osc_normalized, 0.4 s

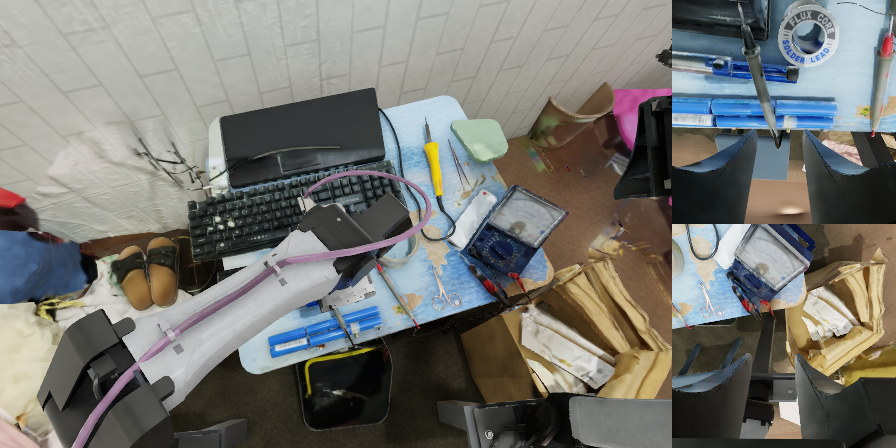R 281 -366 309, 39 0 -92, 0 -100 0, 35. L 226 -7 78, 15 3 -99, 22 -98 1, 38. Camera 94 15 697, 40 -3 -92, -8 -100 0

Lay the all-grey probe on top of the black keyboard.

[0.002, -0.002, 0.002, 0.000, 0.000, 0.000, 0.17, 0.005, 0.032, -0.027, 0.014, 0.016, 0.072, 0.16]
